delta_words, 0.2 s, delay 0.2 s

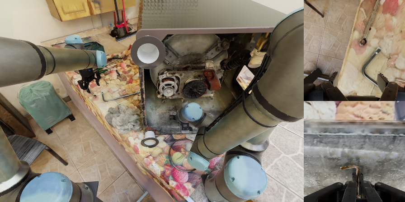R 161 694 528, -2 85 53, -100 0 -3, 5. L -375 590 690, 4 100 -1, 52 -1 85, 75. Camera 717, 0 72 70, 100 0 0

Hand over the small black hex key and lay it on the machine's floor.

R right 1 down 2 tipaway 0 close 5 L left 85 down 22 away 100 tipaway 1 cw 14 tipleft 2 open 10
